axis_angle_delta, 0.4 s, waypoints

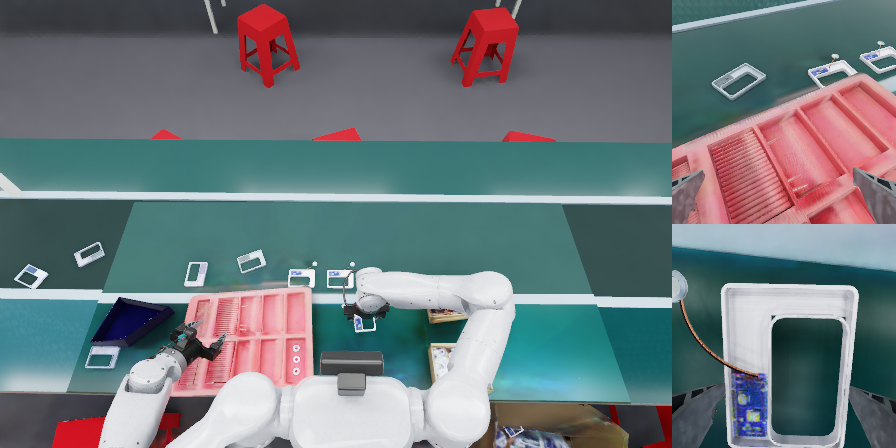R 330 -55 57, -1 0 -100, 10 -100 -1, 67. L 248 399 177, 74 -31 -60, -39 -92 -1, 83. Camera -97 19 1319, 53 2 -85, 2 -100 -1

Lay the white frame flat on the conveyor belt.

right position: 11.0 -5.1 -0.1; rotation: -0.03 -0.04 1.00 13.1; gripper: 5.5
